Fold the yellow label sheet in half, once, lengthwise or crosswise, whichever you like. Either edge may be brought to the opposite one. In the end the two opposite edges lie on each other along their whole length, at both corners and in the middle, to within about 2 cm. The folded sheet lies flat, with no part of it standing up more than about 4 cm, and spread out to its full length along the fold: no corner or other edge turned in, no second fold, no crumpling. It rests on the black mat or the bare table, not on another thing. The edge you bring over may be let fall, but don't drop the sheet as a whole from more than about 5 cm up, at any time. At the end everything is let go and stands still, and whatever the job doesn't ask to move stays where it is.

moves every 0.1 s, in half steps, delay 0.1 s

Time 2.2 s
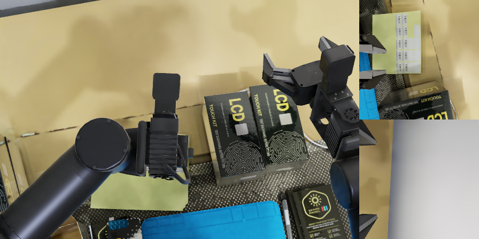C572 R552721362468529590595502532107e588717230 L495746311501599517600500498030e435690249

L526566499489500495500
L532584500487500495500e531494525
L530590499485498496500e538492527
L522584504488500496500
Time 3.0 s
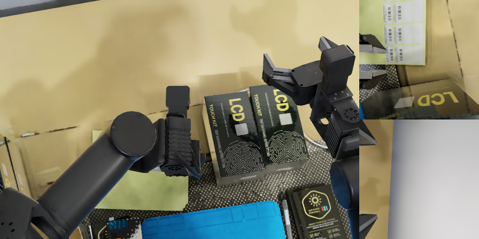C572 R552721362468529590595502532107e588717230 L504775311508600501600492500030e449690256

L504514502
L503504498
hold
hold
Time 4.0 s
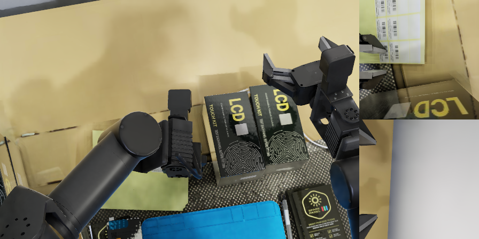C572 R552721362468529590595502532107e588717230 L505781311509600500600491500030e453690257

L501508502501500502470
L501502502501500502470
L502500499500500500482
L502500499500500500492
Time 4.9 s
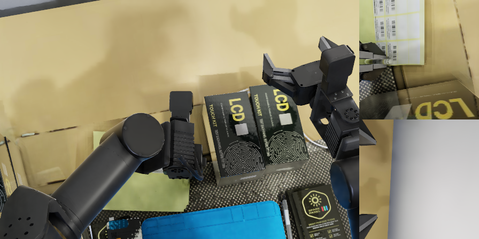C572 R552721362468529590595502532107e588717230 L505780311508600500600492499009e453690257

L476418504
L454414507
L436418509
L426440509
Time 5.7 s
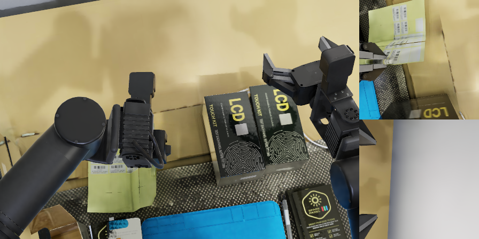C572 R552721362468529590595502532107e588717230 L486758311509600500600491499009e432683254

L426496504
L427504506
L427514506
L438514505
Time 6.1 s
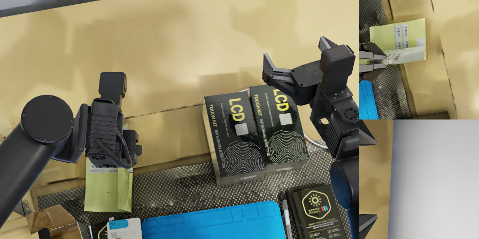C572 R552721362468529590595502532107e588717230 L472759311509600500600491499009e426681251

L441522506
L440532504
L456522503
L468518502
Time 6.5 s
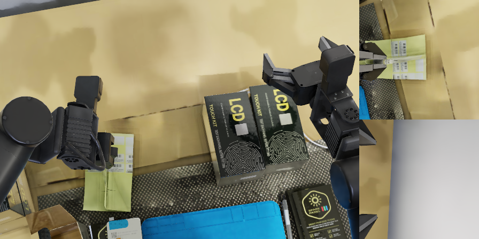C572 R552721362468529590595502532107e588717230 L461764311509600500600491499009e424680250

L468522502
L474518501498500501522
L483508500498500501522
L493494504500500500523
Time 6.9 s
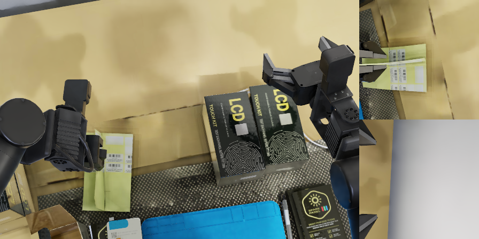C572 R552721362468529590595502532107e588717230 L456768311509600500600491499018e423679250

L498486504500500500511
L504464502500500500505
L509442503
L522420507
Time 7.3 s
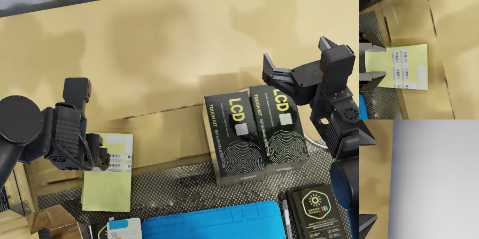C572 R552721362468529590595502532107e588717230 L457764311508600499600492499035e423678250

L531408506
L517440508
L501478509
L495496503
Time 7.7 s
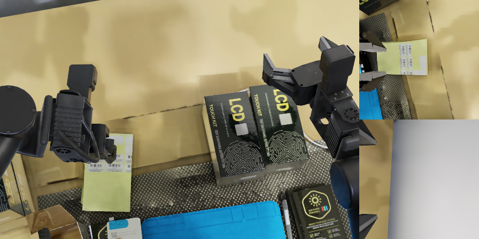C572 R552721362468529590595502532107e588717230 L461751311509600499600491499035e420675250

L497498502
L497498502
L497498502
hold
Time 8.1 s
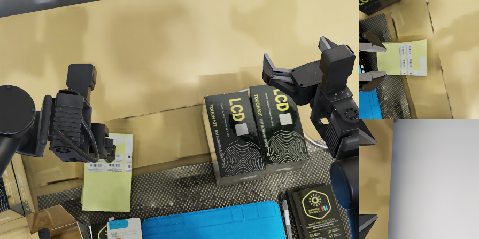C572 R552721362468529590595502532107e588717230 L461751311509600499600491499035e420675250

hold
hold
hold
hold
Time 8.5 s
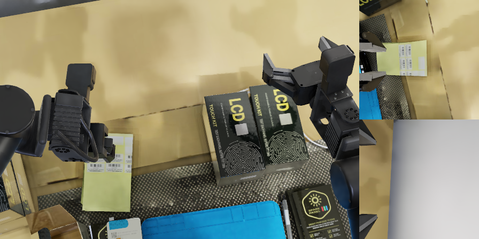C572 R552721362468529590595502532107e588717230 L461751311509600499600491499035e420675250

hold
hold
hold
hold
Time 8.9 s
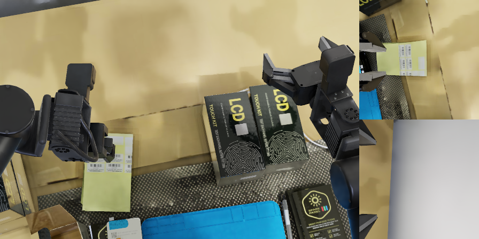C572 R552721362468529590595502532107e588717230 L461751312509600499600491499035e420675250

done
